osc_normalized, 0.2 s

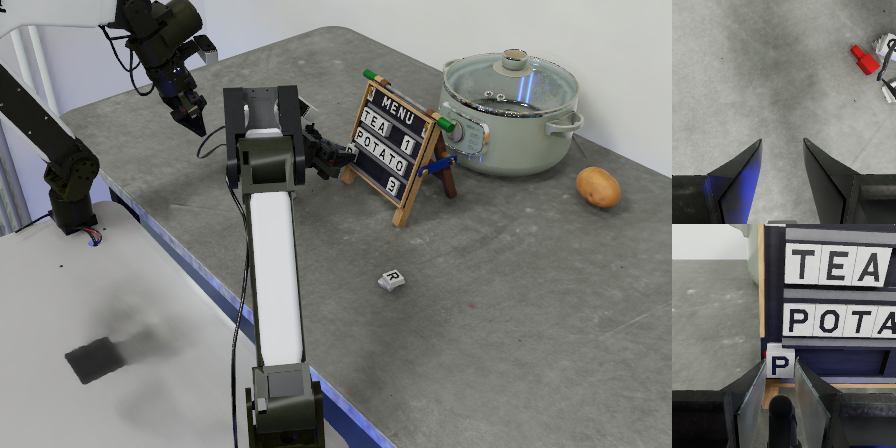R 414 109 66, 93 -10 -35, -11 -99 1, 22. L 237 297 99, 33 -7 -94, -23 -97 0, 31. Camera -263 -715 736, 49 62 -61, 78 -62 0

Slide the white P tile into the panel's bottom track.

[-0.005, 0.005, -0.002, 0.001, 0.000, 0.005, 0.52, 0.000, 0.000, 0.000, 0.000, 0.000, 0.000, 0.29]
